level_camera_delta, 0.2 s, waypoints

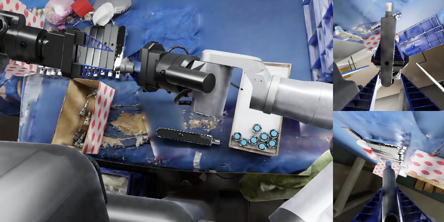R -270 543 272, -78 44 44, -25 42 -87, 29. L -296 474 255, 88 45 -12, 30 -35 89, 46. Camera 707, -28 93 22, 96 29 0

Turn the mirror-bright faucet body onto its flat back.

R498514493512492489471 L500500500500500500501
